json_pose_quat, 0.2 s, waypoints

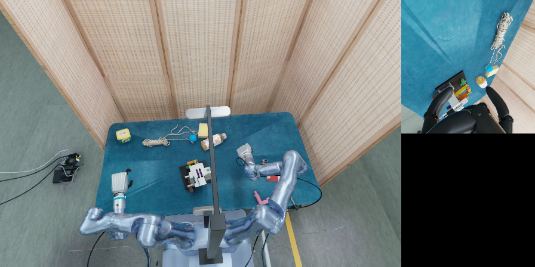R 422 -259 148, -23 0 -97, 95 24 -22, 32, tips -32 98 113, -52 122 134, -52 87 95, -55 85 65, -70 83 53. L 332 409 206, 53 -50 -69, 82 7 57, 48, tips 24 95 123, 45 130 140, 38 76 82, 48 74 63, 62 70 51. Camera -181 36 1406, 54 -2 -84, -6 -100 -1
{"right": {"position": [0.422, -0.259, 0.148], "rotation": [0.090, -0.614, -0.781, 0.070], "gripper": 0.032, "thumb": [-0.032, 0.098, 0.113], "index": [-0.052, 0.122, 0.134], "middle": [-0.052, 0.087, 0.095], "ring": [-0.055, 0.085, 0.065], "little": [-0.070, 0.083, 0.053]}, "left": {"position": [0.332, 0.409, 0.206], "rotation": [0.393, 0.680, 0.618, 0.032], "gripper": 0.048, "thumb": [0.024, 0.095, 0.123], "index": [0.045, 0.130, 0.140], "middle": [0.038, 0.076, 0.082], "ring": [0.048, 0.074, 0.063], "little": [0.062, 0.070, 0.051]}}

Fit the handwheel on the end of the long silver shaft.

{"right": {"position": [0.421, -0.263, 0.148], "rotation": [0.076, -0.560, -0.816, 0.119], "gripper": 0.038, "thumb": [-0.031, 0.098, 0.112]}, "left": {"gripper": 0.053}}
